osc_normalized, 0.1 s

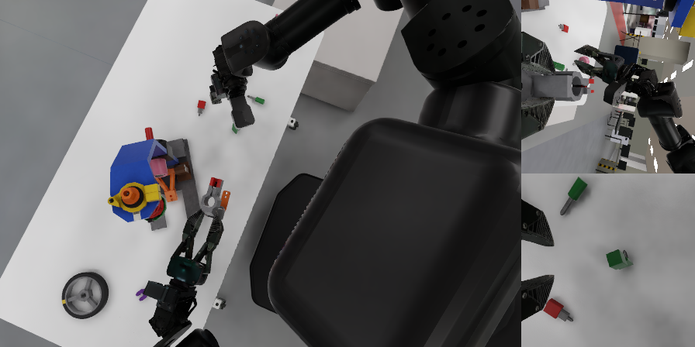R 401 -308 55, 18 -8 -98, 75 66 8, 36. L 290 21 179, 6 -99 -11, -98 -8 20, 26. Camera 161 16 958, 7 -16 -98, -93 -38 0

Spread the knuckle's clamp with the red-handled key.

[0.054, 0.034, -0.002, 0.036, 0.046, -0.098, 0.22, -0.005, 0.005, 0.002, 0.047, -0.087, -0.022, 1.00]
